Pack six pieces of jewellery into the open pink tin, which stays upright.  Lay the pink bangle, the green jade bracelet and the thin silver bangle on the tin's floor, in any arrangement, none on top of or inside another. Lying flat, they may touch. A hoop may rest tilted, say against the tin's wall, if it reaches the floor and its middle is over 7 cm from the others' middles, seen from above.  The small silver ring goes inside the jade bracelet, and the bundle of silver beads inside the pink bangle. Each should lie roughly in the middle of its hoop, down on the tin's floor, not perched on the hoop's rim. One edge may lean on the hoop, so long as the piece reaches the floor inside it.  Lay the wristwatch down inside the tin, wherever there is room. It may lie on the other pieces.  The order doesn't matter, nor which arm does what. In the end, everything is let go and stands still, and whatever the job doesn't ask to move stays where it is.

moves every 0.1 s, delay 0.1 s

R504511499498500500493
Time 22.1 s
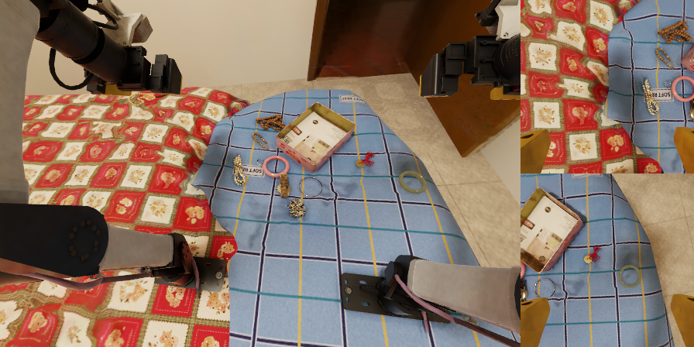C558 R579567324505588547599501487095 L443568339508589545599497488094

R508522499495500501493
R517546498490499501479
R526561498488499501483
R531575499486498501473
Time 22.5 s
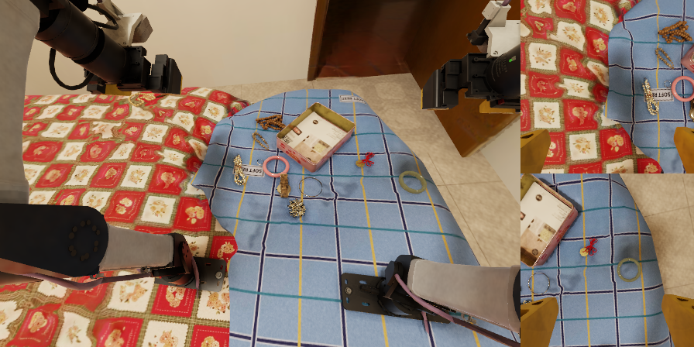C558 R581576322504592540599502485077 L443568339508589545599497488094

R533579502485497501482
R533577504487496500474
R534575504487496499483
R529566503493496498489
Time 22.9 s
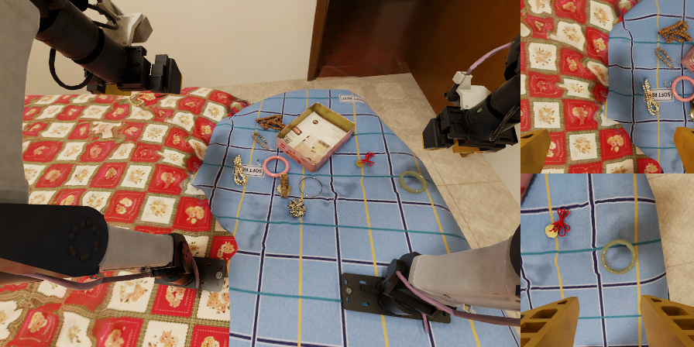C558 R590603320500598520599503485043 L443568339508589545599497488094

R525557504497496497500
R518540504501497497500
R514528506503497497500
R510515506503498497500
